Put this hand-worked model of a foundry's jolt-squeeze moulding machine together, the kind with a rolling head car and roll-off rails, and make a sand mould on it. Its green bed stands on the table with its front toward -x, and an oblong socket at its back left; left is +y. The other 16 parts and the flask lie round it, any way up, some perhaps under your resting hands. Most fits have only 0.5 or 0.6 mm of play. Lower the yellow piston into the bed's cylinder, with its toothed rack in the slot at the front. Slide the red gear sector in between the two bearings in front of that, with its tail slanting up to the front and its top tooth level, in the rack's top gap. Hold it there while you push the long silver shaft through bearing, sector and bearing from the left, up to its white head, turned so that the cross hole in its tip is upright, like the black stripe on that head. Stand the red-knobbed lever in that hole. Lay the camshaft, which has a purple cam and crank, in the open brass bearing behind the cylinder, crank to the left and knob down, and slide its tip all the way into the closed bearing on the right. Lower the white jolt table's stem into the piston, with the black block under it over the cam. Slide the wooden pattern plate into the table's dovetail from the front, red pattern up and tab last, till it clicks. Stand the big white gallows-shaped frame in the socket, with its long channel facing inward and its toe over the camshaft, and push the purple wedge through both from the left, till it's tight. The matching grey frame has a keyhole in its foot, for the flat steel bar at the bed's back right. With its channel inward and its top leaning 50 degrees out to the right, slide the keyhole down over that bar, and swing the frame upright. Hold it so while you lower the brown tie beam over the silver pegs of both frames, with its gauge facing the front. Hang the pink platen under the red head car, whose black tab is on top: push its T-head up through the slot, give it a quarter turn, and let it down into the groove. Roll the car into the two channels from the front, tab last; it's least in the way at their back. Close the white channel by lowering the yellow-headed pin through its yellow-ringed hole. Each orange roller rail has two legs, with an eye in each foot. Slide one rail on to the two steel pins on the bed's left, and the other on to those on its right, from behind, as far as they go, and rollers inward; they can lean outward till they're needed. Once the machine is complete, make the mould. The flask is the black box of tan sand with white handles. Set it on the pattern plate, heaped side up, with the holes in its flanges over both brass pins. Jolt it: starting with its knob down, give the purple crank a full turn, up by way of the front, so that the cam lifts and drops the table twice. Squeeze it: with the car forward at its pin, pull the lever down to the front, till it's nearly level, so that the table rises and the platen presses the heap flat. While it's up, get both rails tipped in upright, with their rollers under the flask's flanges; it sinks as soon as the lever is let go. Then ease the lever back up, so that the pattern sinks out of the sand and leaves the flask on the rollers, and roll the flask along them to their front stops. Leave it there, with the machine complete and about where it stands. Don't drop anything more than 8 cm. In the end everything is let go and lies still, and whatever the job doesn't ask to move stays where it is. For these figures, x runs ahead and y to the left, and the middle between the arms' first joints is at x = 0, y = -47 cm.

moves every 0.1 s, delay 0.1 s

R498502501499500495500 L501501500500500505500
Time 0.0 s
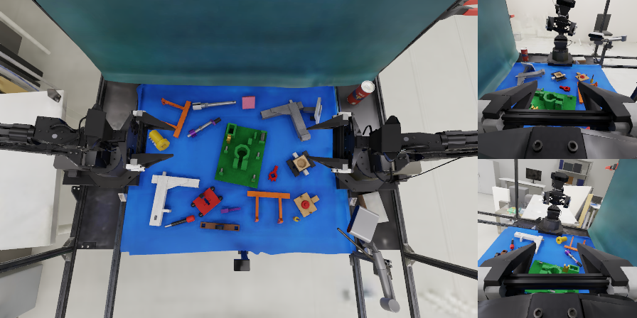C578 R546623287400501502501482598066 L461627288600507501502497400065

R496504501497500490500 L503501499500500509500
R496503501496501483500 L503498499501501515500
R496503501495502478500 L502495499502501519500
R501503501494502474500 L497494500502501522500
R506503501494503472500 L492492501502501524500
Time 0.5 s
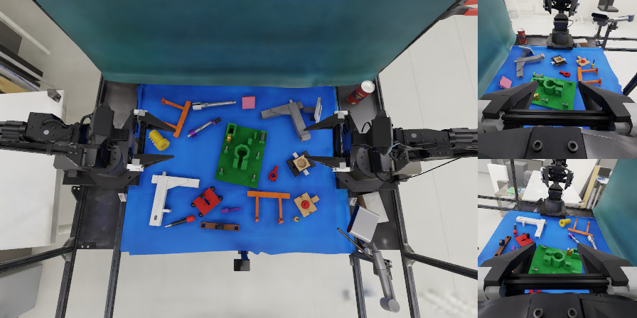C578 R546627288403525503500489599066 L460629287596529501501498400065

R511500501494503475500 L489492502502500521500
R513498501495503479500 L488491502502500518500
R511497500496502484500 L490491503501500513500
R508496500497501489500 L492492503501500509500
R503494500499501495500 L496492502501499505500
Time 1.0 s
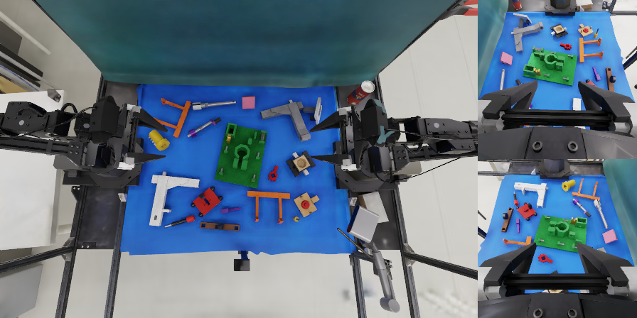C578 R551629288418558503502498600066 L455629287582557500500500400065

R500494500 L500492503
R498494499 L502493502
R497493498 L502494501
R497495498 L502493501
R497494498 L502493501
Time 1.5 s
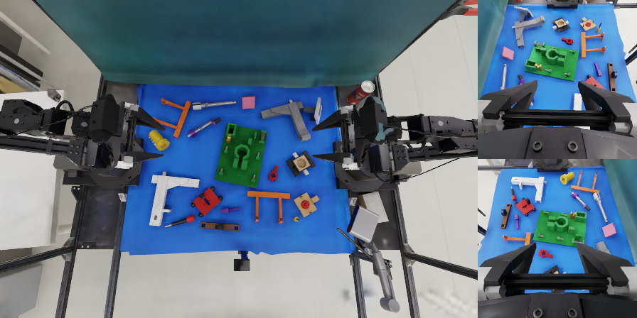C578 R552628288420559504504498600066 L454628288581559502502501400065

R498496498 L502495501
R499497499 L501497500
hold
hold
hold
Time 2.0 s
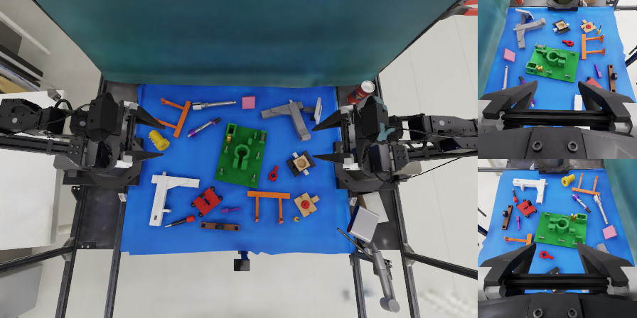C578 R551627288419559503503498600066 L454627288581558502502501400065

hold
L502513501503502506500
L504527503507504512500
L503549507513507522500
L501562509516510529500
L493573511518513535500
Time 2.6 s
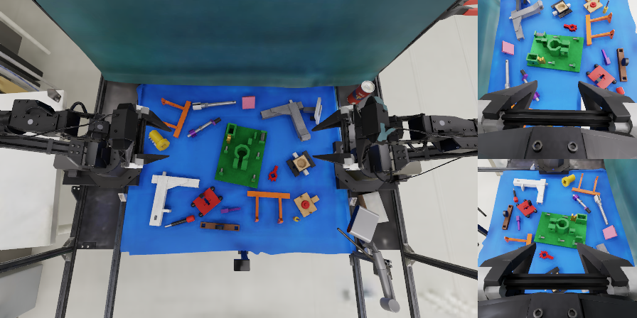C578 R551627288419559503503498600066 L456640290567574505492514401065

L485578513518515539500
L475578515518518541500
L468574515516520543500
L460566516514521543500
L455560517512521543500
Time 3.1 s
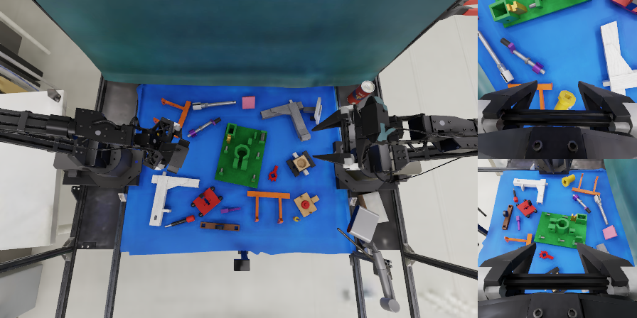C578 R551627288419559503503498600066 L450669295521597516457524413065

L457547515509518538500
L460535512506515532500
L468523509504511523500
L474515507503509517500
L482507504501505510500
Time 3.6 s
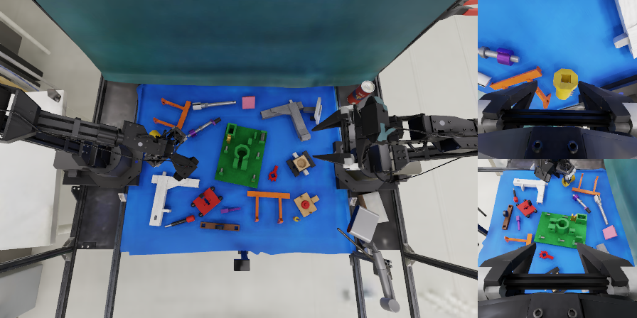C578 R551627288419559503503498600066 L437687301478593528429504430065

L487503502501502505500
L489501501501501503500
L490501501
L490501501
L490501501
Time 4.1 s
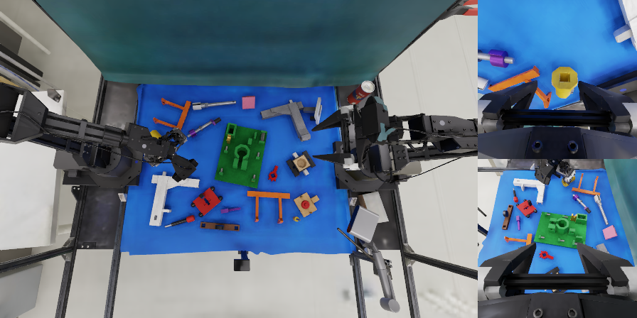C578 R551627288419559503503498600066 L435688301475592529427502431065

L493500501
L496499500
L499498500
hold
hold
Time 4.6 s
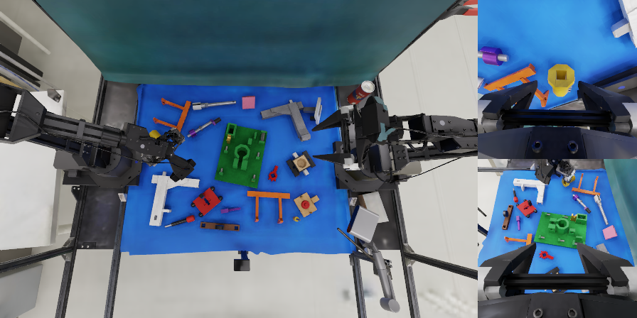C578 R551627288419559503503498600066 L434688301474592530427502431065

hold
L495505502499500501500
L489509504
L490513505
L492514506
L495513506
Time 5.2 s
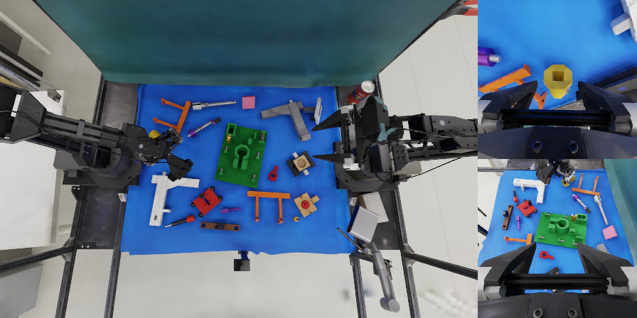C578 R551627288419559503503498600066 L431691302474592529427501432065

L496512505
L497508504
L496508503
L496508504
L495509504
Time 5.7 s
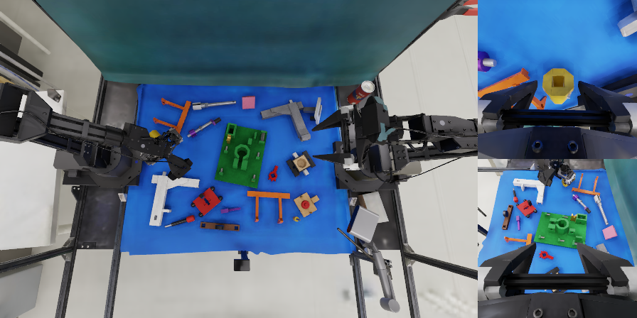C578 R551627288419559503503498600066 L430694303474592529426501433065

L496508504
L496507503
L497505502
L497503502
L497502502
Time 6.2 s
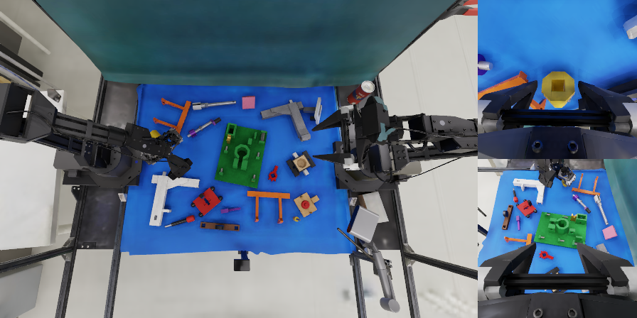C578 R551627288419559503503498600066 L430696304474592529426501433065

L498502502
L499502501
hold
hold
hold
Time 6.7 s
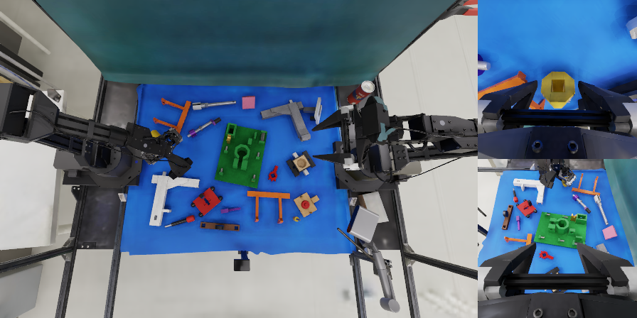C578 R551627288419559503503498600066 L429697304473592529427500432065

hold
L500500500500500500460
L500500500500500500460
L500500500500500500460
L500499500500500500460
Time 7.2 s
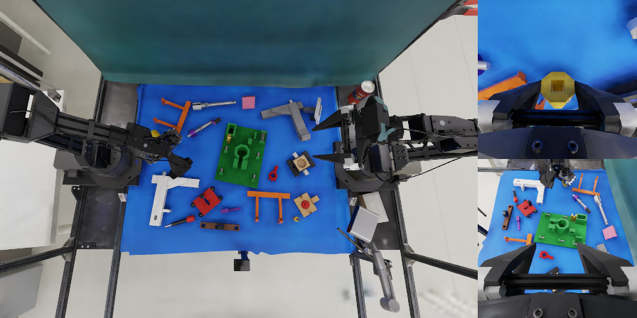C578 R551627288419559503503498600066 L429697305473592529427500432049

L500499500500500500460
L500500500500500500460
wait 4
L500491500
L500482500
L515473505503498493490
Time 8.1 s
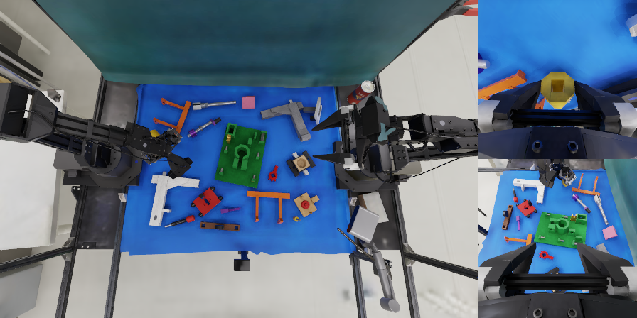C578 R551627288419559503503498600066 L428696305473592529427500431049

L530469511506495486490
L545475516508493478490
L553481519509492474490
L562482520508492469490
L569479519507492465490
